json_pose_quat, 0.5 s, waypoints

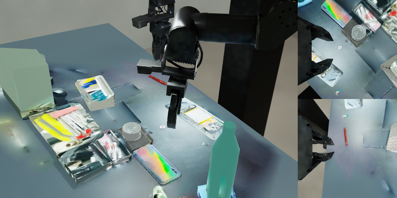R 37 -245 59, 0 0 -100, 10 -99 0, 27. L 208 115 31, 3 -3 -100, -70 -72 1, 76. Camera 769 901 733, -43 -72 -54, -86 51 1
{"right": {"position": [0.037, -0.245, 0.059], "rotation": [0.001, -0.999, -0.052, -0.001], "gripper": 0.027}, "left": {"position": [0.208, 0.115, 0.031], "rotation": [0.011, 0.926, -0.377, 0.019], "gripper": 0.076}}

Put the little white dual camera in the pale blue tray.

{"right": {"position": [0.037, -0.244, 0.059], "rotation": [0.000, -0.999, -0.052, -0.001]}, "left": {"position": [0.237, 0.096, 0.026], "rotation": [0.002, 0.960, -0.281, 0.001]}}
